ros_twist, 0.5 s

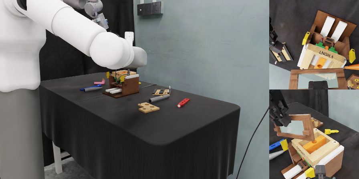R 484 -65 175, 54 80 -27, 82 -57 -6, 0. L 475 38 236, 38 -8 -92, -37 90 -23, 16. Camera -209 -975 360, 61 75 -26, 77 -63 -1

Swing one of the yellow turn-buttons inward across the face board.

right_twist: {linear: {x: -0.002, y: 0.024, z: -0.070}, angular: {x: -0.09, y: -0.06, z: 0.17}}
right_gripper: {position: 0.000}
left_twist: {linear: {x: -0.032, y: 0.016, z: -0.085}, angular: {x: 0.47, y: -0.27, z: -0.55}}
left_gripper: {position: 0.000}
